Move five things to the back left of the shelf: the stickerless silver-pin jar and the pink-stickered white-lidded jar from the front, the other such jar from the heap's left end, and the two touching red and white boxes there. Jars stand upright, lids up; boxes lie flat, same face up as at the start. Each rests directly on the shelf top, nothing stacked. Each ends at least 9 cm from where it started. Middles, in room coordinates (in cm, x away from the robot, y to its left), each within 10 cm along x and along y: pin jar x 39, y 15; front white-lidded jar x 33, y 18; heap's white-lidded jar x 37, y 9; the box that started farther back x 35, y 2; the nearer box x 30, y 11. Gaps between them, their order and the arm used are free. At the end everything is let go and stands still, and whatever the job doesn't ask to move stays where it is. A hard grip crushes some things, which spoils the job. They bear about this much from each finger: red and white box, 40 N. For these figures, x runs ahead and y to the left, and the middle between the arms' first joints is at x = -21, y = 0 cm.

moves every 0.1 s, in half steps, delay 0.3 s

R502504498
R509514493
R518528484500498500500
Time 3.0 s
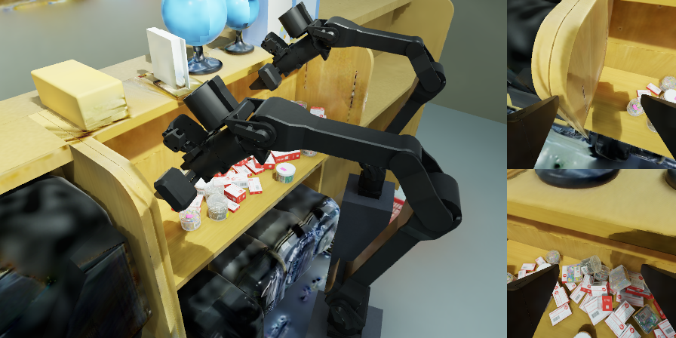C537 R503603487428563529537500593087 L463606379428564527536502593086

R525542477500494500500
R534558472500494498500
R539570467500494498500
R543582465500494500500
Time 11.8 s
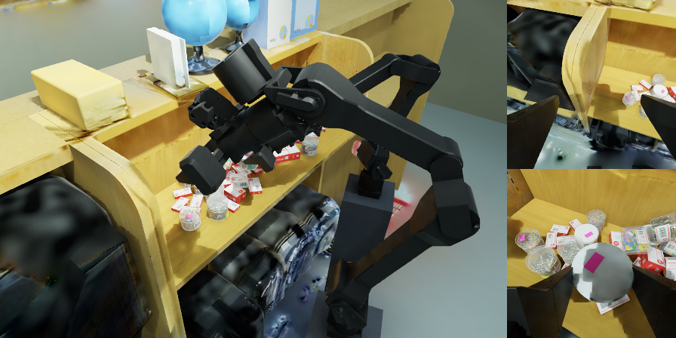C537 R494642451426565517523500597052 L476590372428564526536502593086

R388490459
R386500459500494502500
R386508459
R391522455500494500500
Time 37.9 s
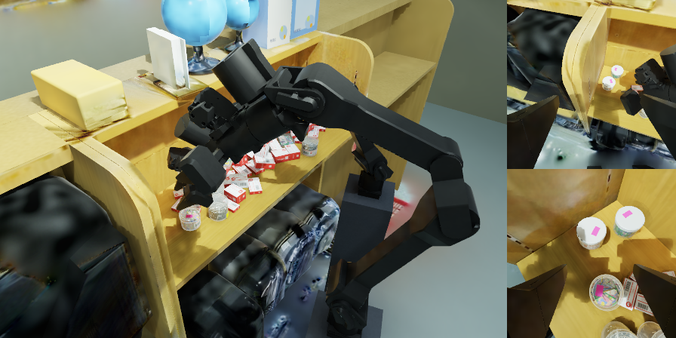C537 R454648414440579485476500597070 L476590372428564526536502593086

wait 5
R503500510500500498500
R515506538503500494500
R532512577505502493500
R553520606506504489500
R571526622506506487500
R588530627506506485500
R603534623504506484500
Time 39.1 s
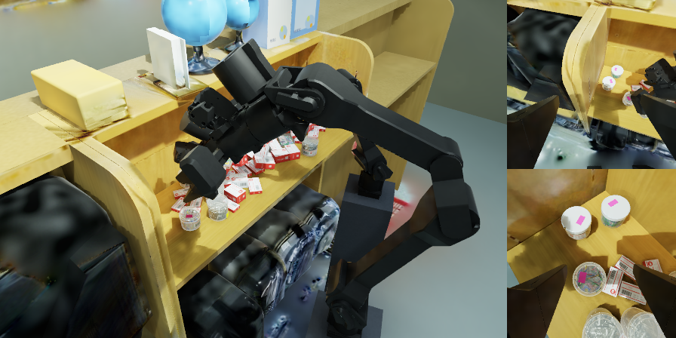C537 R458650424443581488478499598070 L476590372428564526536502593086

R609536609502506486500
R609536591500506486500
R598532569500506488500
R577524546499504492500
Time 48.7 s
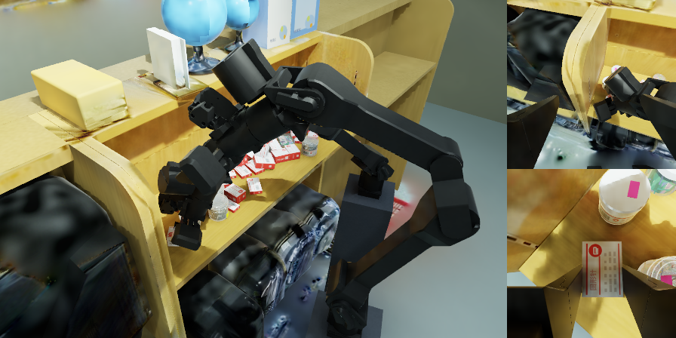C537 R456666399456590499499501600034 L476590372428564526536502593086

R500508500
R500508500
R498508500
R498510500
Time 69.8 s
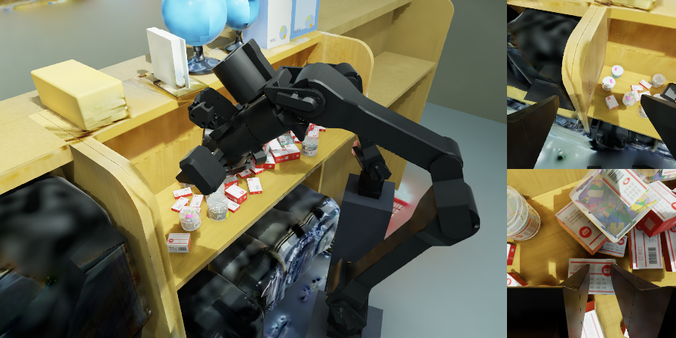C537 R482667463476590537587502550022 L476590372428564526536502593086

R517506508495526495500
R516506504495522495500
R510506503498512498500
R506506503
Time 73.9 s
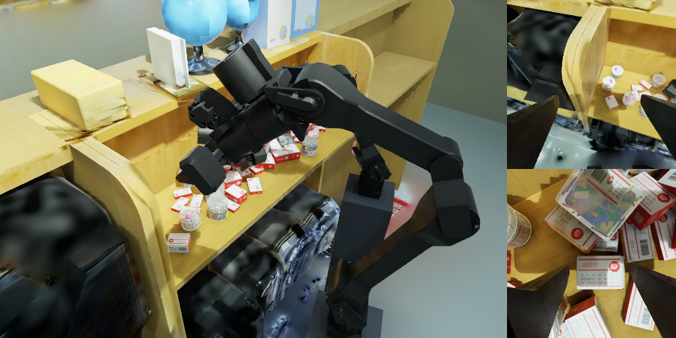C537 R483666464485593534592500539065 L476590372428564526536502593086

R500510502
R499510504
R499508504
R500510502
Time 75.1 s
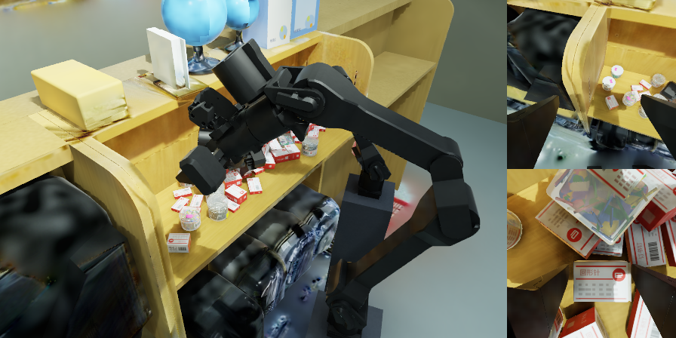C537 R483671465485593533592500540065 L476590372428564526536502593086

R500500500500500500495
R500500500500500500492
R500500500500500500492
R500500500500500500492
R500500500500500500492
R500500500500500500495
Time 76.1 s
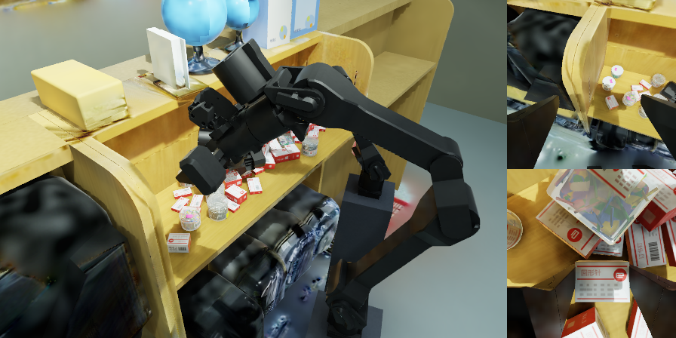C537 R483671465485593533592501540049 L476590372428564526536502593086

R502486500500500502495
R502480498502500502506
R504478497
R503476496
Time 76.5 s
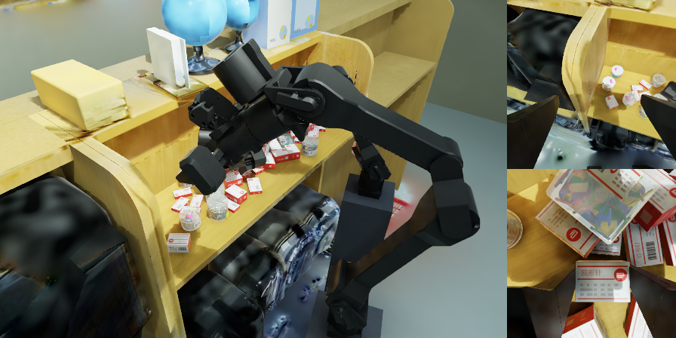C537 R483670465485593533592500540048 L476590372428564526536502593086

R502476498
R502476498
R502476498
R501476496
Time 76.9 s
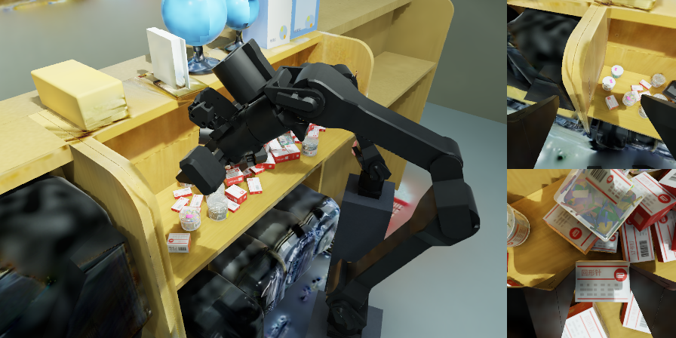C537 R484666464485593534591500540048 L476590372428564526536502593086

R501478494
R497478492503488504500
R495478493509474509500
R493480491512466514500
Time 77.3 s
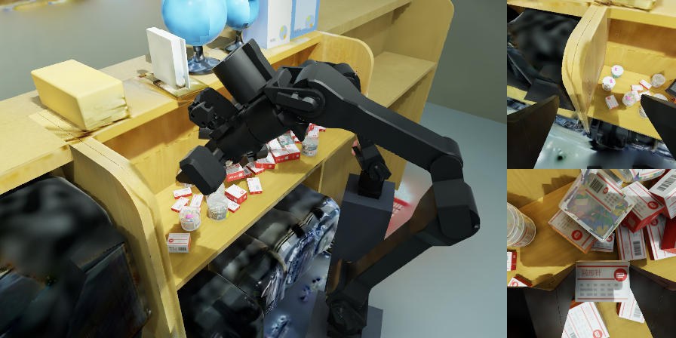C537 R484662463485593534592500540048 L476590372428564526536502593086

R491480491512464514500
R491480489512464514500
R489480489512464514500
R489482489514466514500
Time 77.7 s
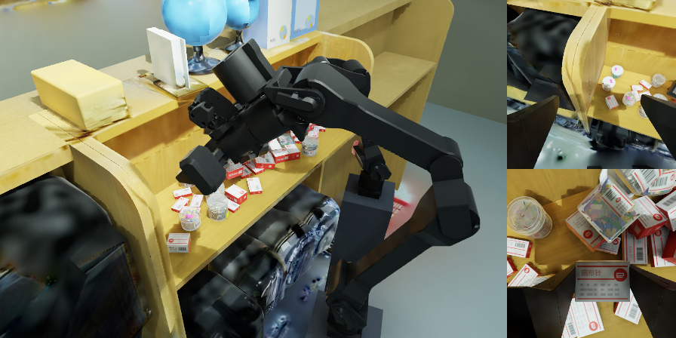C537 R483658461473590535583504556048 L476590372428564526536502593086

R489482489514466514500
R490482487512466514500
R489480489512464514500
R489480489512464514500
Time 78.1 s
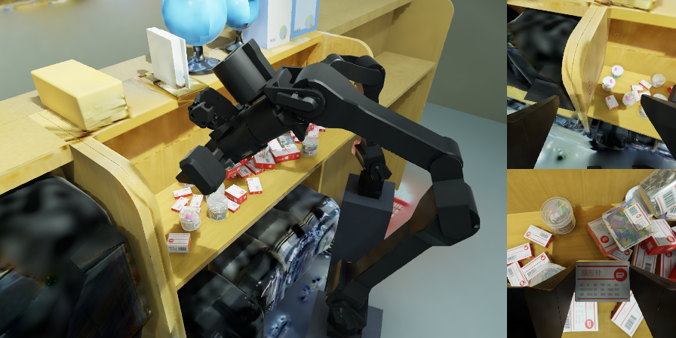C537 R481654459456583533566505575048 L476590372428564526536502593086

R490480487512464514500
R491484489511470511500
R491484489511472511500
R495488493507478509500
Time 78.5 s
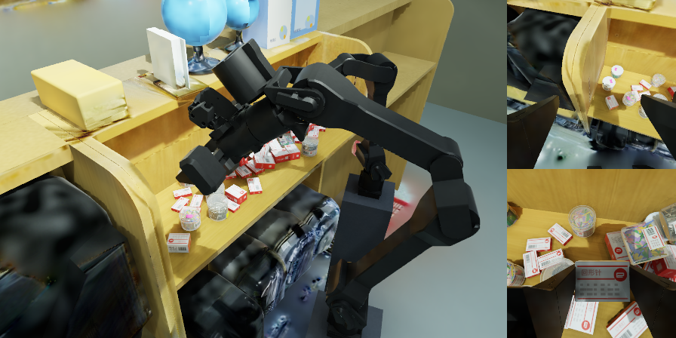C537 R479651456441576526545504589048 L476590372428564526536502593086

R497490496505484507500
R499494496504492503500
hold
hold
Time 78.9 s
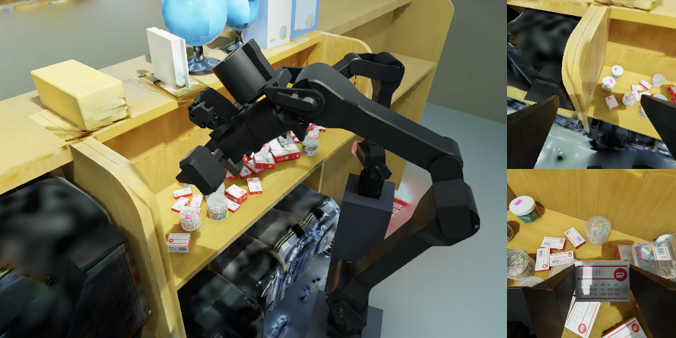C537 R478648454432570519527501596048 L476590372428564526536502593086

hold
hold
hold
hold
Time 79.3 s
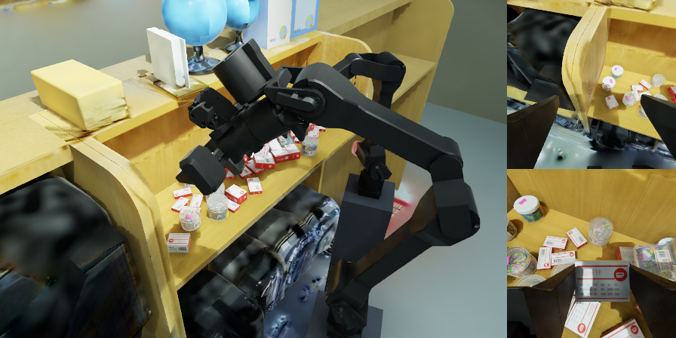C537 R478648453431570518525500597048 L476590372428564526536502593086

hold
R492500499
R473498488
R451500473
R429504460
R414512448498500500500
R409520440
R408528431
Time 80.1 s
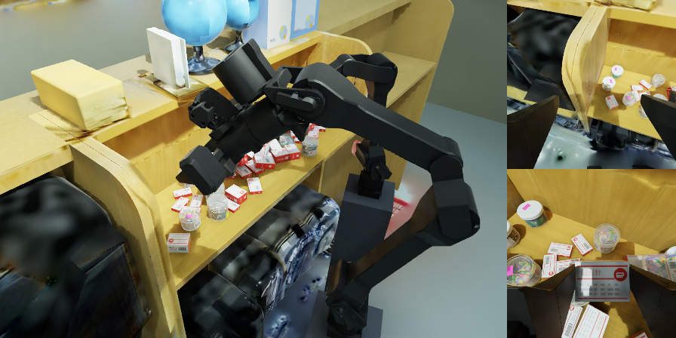C537 R471648450431570518525500597048 L476590372428564526536502593086

R414536430498500502500
R426540432
R439540440
R456532452
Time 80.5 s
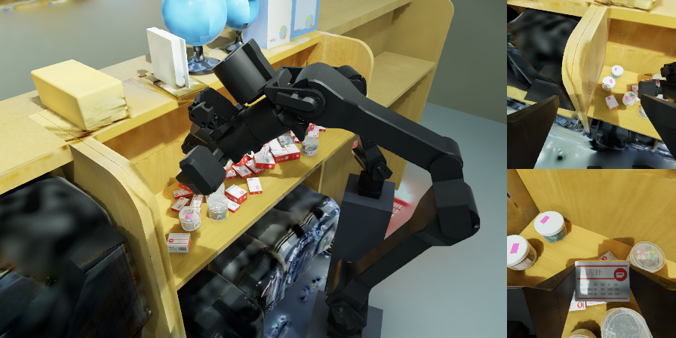C537 R453653438431570518525500597048 L476590372428564526536502593086

R474520468
R492508487
R498504498
hold
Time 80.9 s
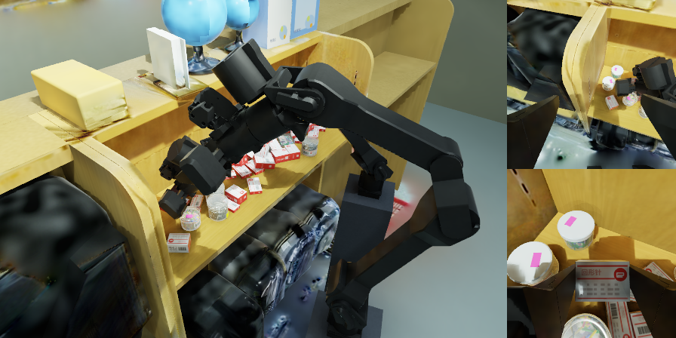C537 R442660427430570517525501597048 L476590372428564526536502593086

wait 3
R501504494499490492500
R502510488500480484500
R502512486501474480500
R502514482499474478500
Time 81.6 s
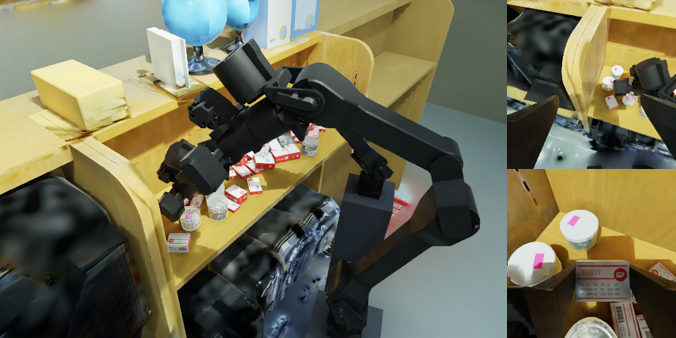C537 R442661426431570517524501597048 L476590372428564526536502593086

R501510490500484486500
R503510490500484488500
R503512490500482484500
R501510492500484486500
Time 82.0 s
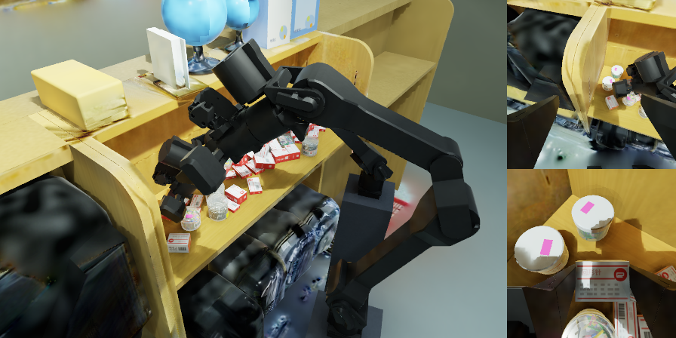C537 R442663423439579506509499600048 L476590372428564526536502593086

R501510492500484486500
R501512492500484486500
R503510494500484486500
R503508496501490490500
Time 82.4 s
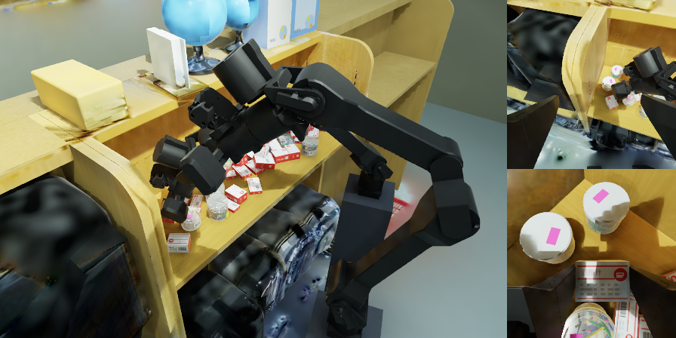C537 R442665421446584500498499600048 L476590372428564526536502593086

R501508496501492494500
R501510496501494496500
R500510498499494494500
R500510498499494494500
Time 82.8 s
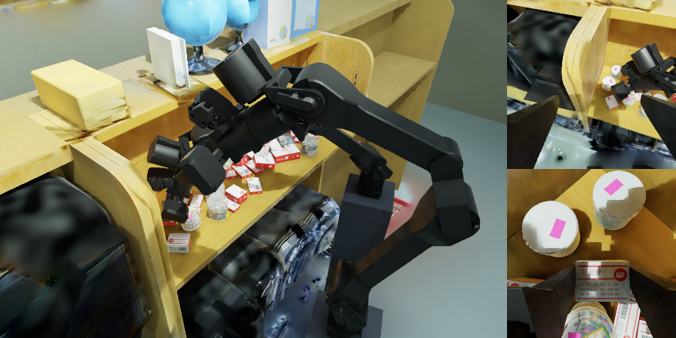C537 R443667420453588495489499599048 L476590372428564526536502593086

R500504498
R502506500
R500508498
R500512500
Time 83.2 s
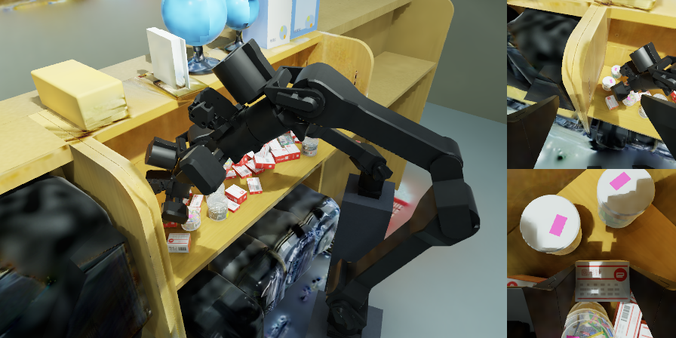C537 R443669420456590493486501599048 L476590372428564526536502593086

R500510500
R502510500
R500510500
R500506500
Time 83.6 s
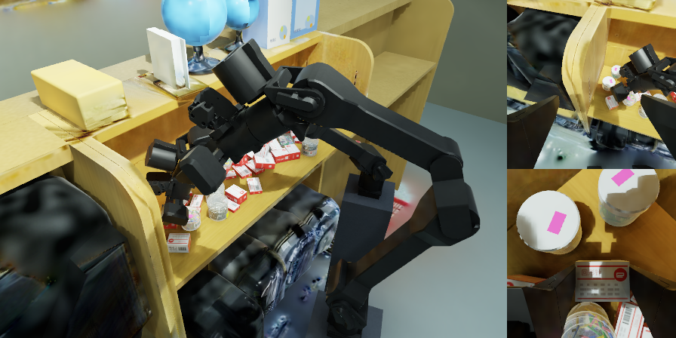C537 R443670420456590493486501599048 L476590372428564526536502593086

R502506500
R502506500
R502506500
R502504500
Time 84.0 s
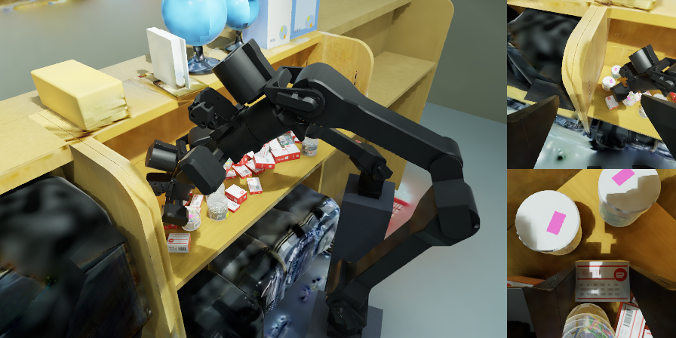C537 R443670420456589493486501599048 L476590372428564526536502593086

R502504500
R502504500
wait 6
R500502500500500498514
R500502500500500498514
R500502500500498500509
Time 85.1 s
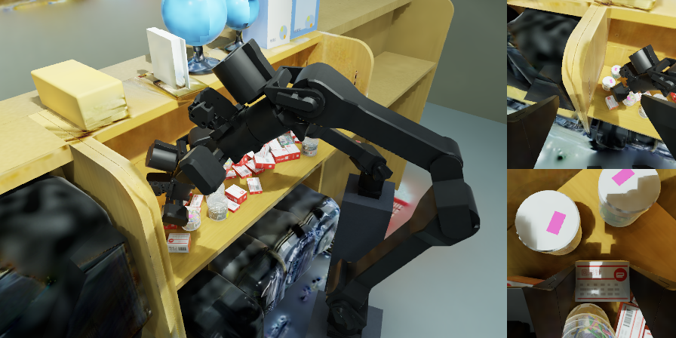C537 R443670420456589493486501599048 L476590372428564526536502593086

R498494500
R498494500
hold
hold
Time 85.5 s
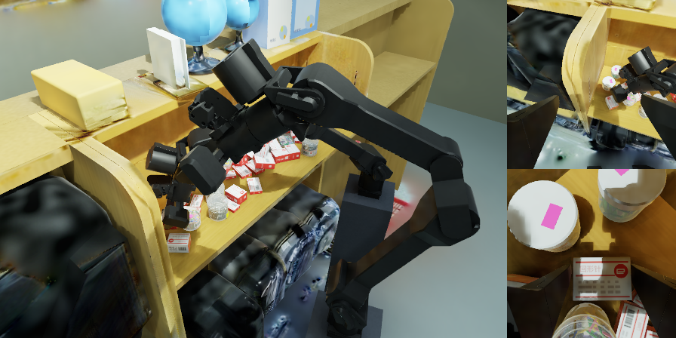C537 R443672420457590493485500599061 L476590372428564526536502593086

R504492501
R508484501
R516476504501506506500
R522466505500514514500
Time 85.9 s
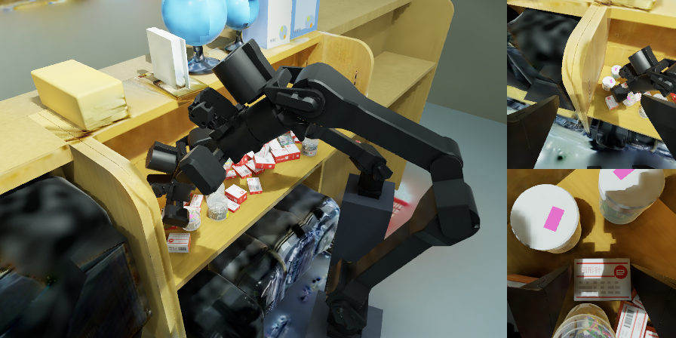C537 R443671420457590493485500599061 L476590372428564526536502593086

R533464512499520522500
R542462516499524526500
R546462520500526528500
R548462520500526528500
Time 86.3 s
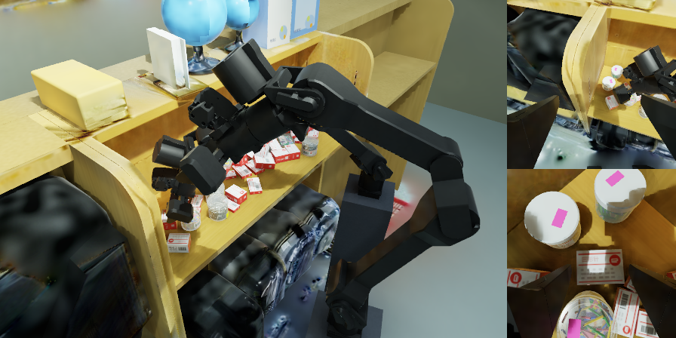C537 R446666421451587496490500600061 L476590372428564526536502593086

R544466520501522526500
R540470515499520522500
R529478512500516518500
R521484509498512514500
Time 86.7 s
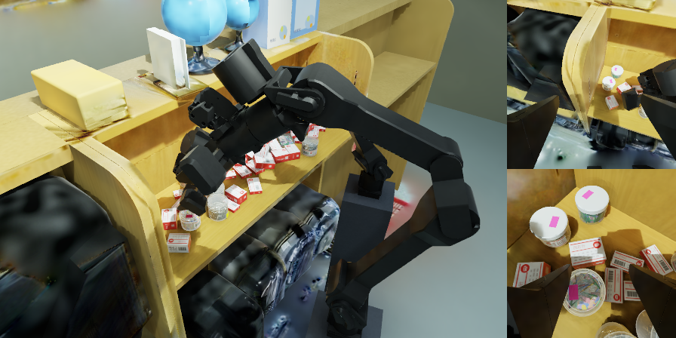C537 R455657424435575506507499600061 L476590372428564526536502593086

R511492506499506506500
R504498501
hold
hold
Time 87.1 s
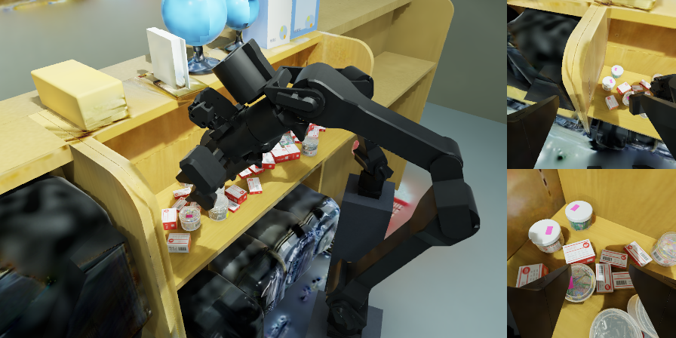C537 R460653427427567512517501599061 L476590372428564526536502593086

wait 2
R503498508
R509490536500504500500
R519480569500508500500
R531474601500514500500
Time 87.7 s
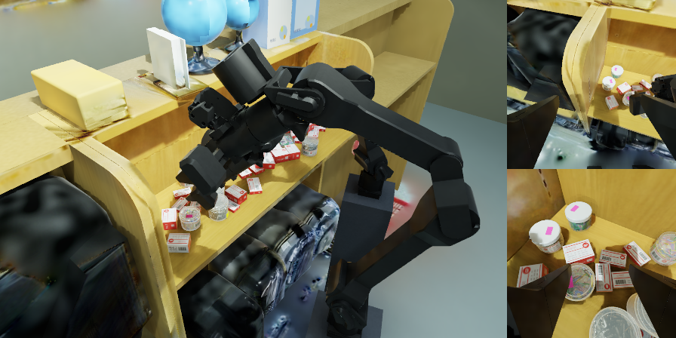C537 R460653427427567513518501598061 L476590372428564526536502593086

R548468625500518500500
R568466642500520498500
R589468653500522498500
R607472651500524500500
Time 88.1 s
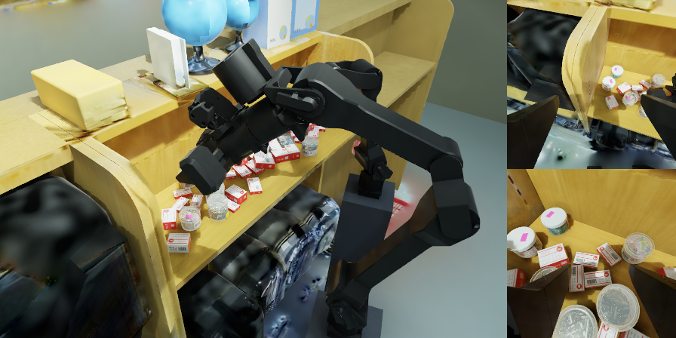C537 R465648442428567518525501597061 L476590372428564526536502593086

R626482644500528500500
R642490630500528500500
R651500613500530500500
R653512593502528500500
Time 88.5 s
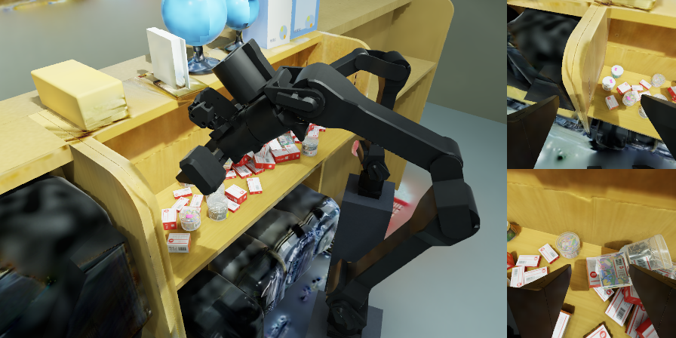C537 R483641473432567529541501591061 L476590372428564526536502593086

R650522572502528500500
R643532551502526500500
R629536535502526500500
R614542523502524500500
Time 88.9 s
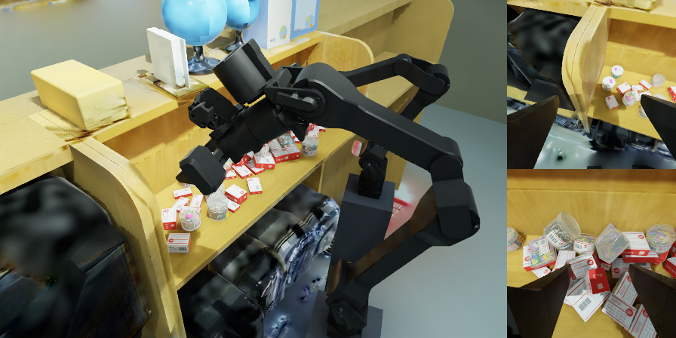C537 R513641495439567543559501581061 L476590372428564526536502593086

R595540513502522500500
R578540506502518500500
R560534502502514500500
R544526502502510500500
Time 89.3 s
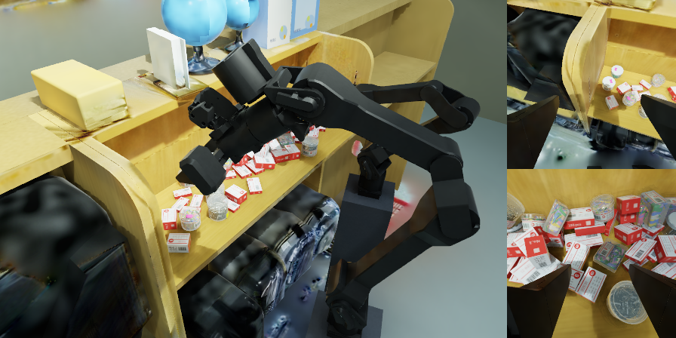C537 R538648502448566554572501569061 L476590372428564526536502593086

R524514501
R508506499
hold
hold
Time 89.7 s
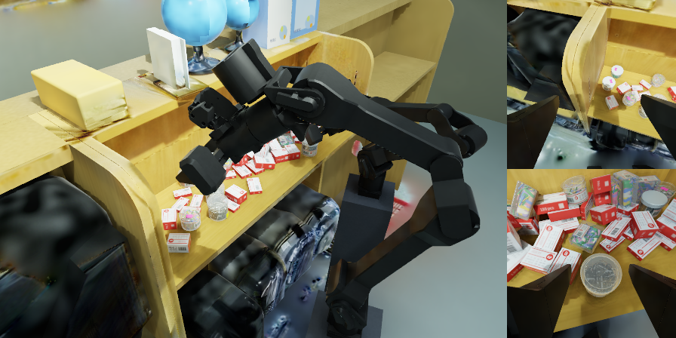C537 R549654503453565560579500562061 L476590372428564526536502593086

hold
hold
hold
hold
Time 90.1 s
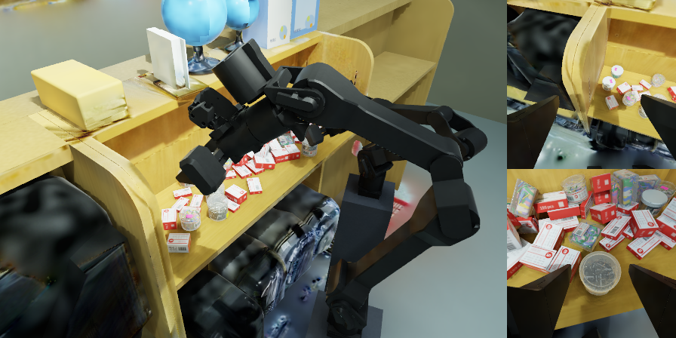C537 R549655503453565559578500562061 L476590372428564526536502593086

R499508504500502500516
R499516506500502500516
R499514504500500500506
R497512504
R497516504
R497516506
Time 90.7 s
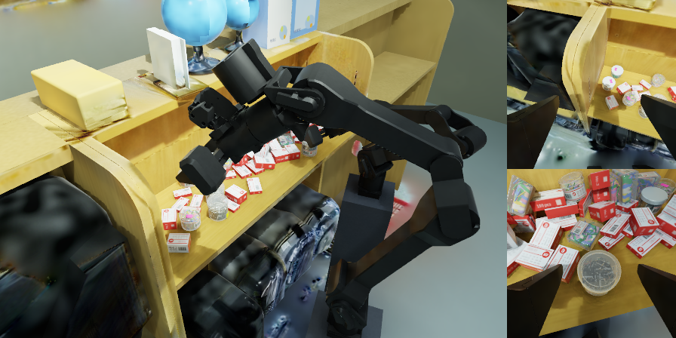C537 R550656503453565560579500561077 L476590372428564526536502593086

R497510504
R498508502
R498510502
R497514504
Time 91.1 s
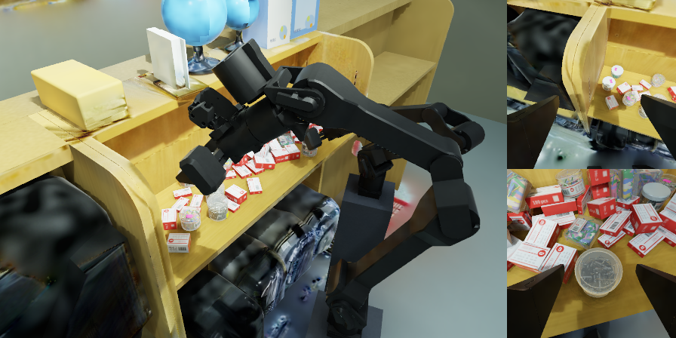C537 R549659504453565560579500561076 L476590372428564526536502593086

R497510504500502500500
R498508502
R498508502
R500510502
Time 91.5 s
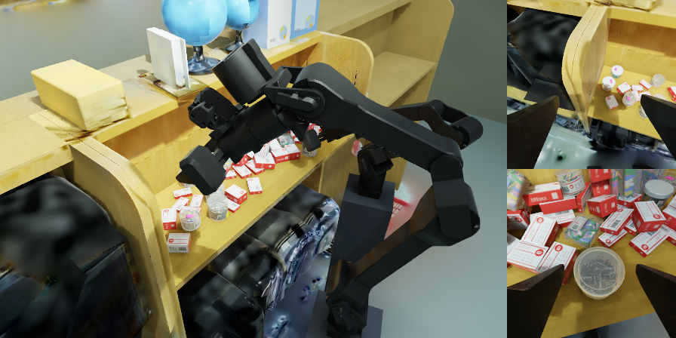C537 R549661505453565560579500562076 L476590372428564526536502593086

R498510502
R497510504
R497508504
R498508502
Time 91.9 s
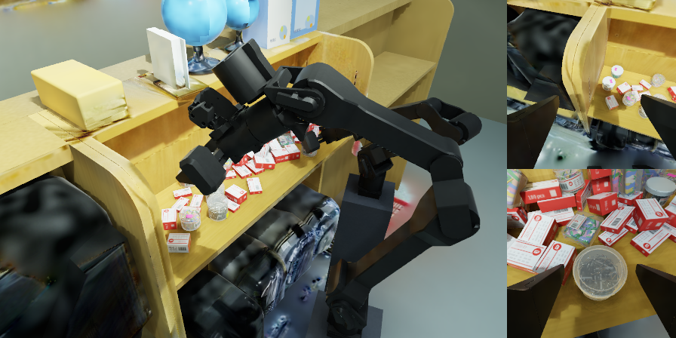C537 R548663505453565560579500561076 L476590372428564526536502593086

R500510502
R498508502
R498508502
R500506502
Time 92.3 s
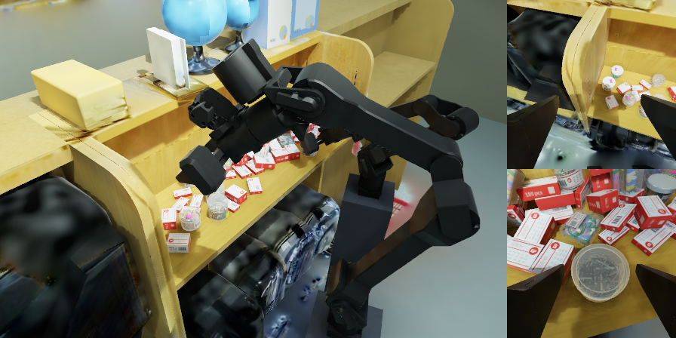C537 R548664506454565560579500561076 L476590372428564526536502593086

hold
hold
hold
hold
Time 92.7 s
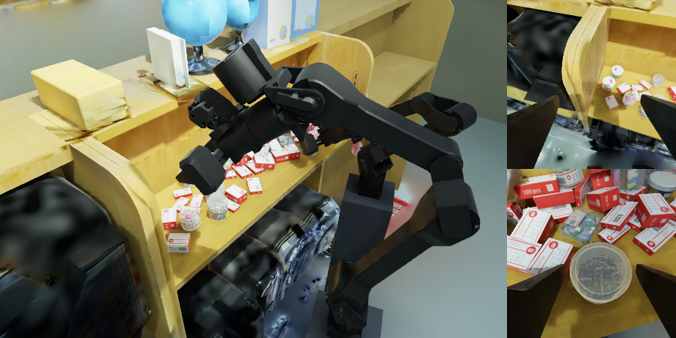C537 R548665506454565560579500561076 L476590372428564526536502593086

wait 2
R498500500500500500495
R500500500500500500495
R500500500500500500491
R500500500500500500491
R500500500500500500495
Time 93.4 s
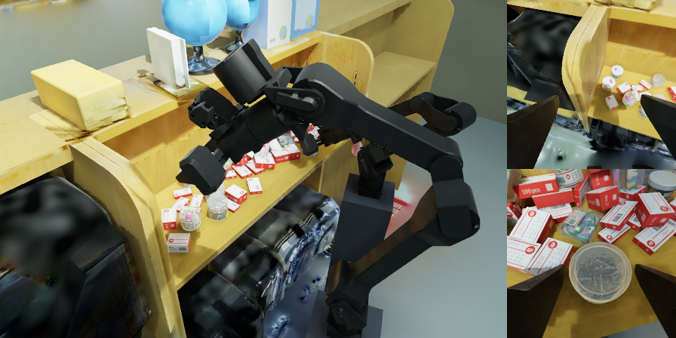C537 R548666506454565560579500561071 L476590372428564526536502593086

R500500500500500500491
R500500500500500500491
R500500500500500500491
R500500500500500500491
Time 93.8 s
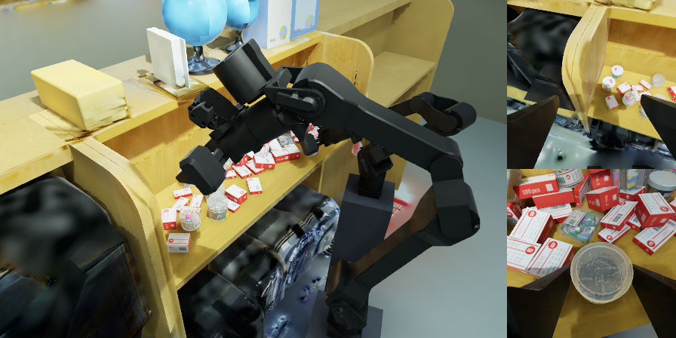C537 R548666506454565560579500561057 L476590372428564526536502593086

R500500500500500500495
R500500500500500500491
R500500500500500500495
R500500500500500500495
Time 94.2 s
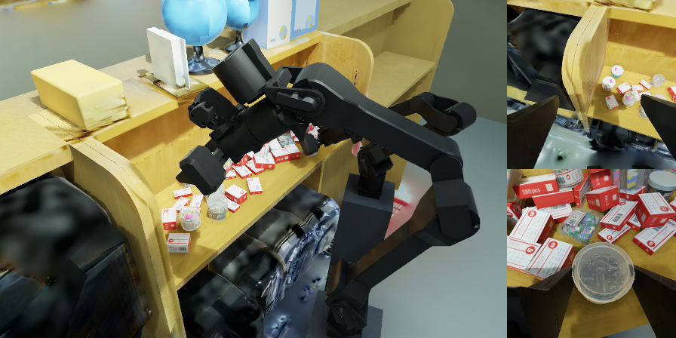C537 R548666506454565560579500561052 L476590372428564526536502593086

R497486504500500500495
R495474505500500500506
R489452509
R485438508
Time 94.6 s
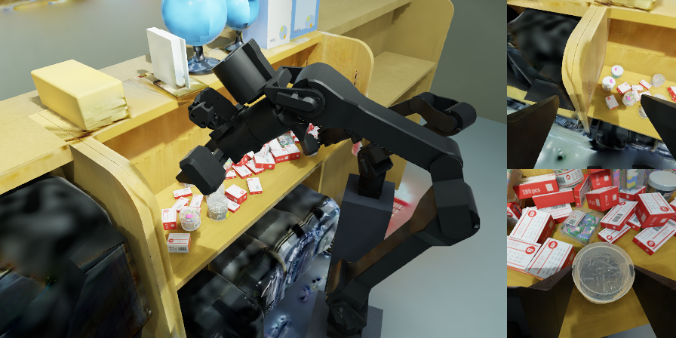C537 R548665506454565560579500561052 L476590372428564526536502593086

R473434476500490500500
R465438445498480500500
R459442426498476502500
R460444424500476502500
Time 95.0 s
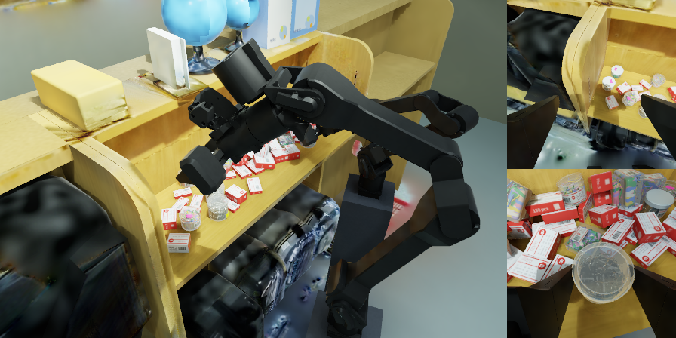C537 R545656507453565560578500562052 L476590372428564526536502593086

R460444420500474500500
R460444420500476500500
R465452429500478500500
R470456440500480502500
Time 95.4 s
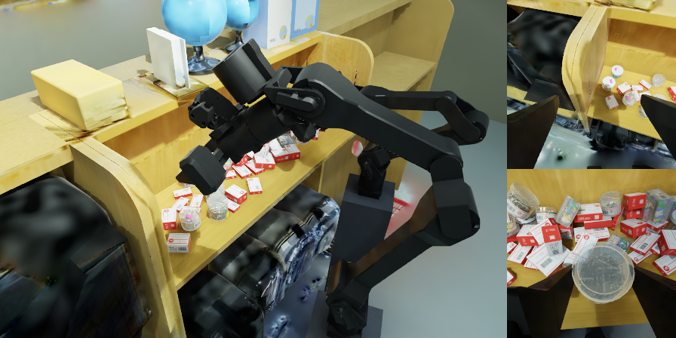C537 R537644492443565550567500575052 L476590372428564526536502593086

R478468455500486500500
R481476463500490500500
R490486483
R497494496
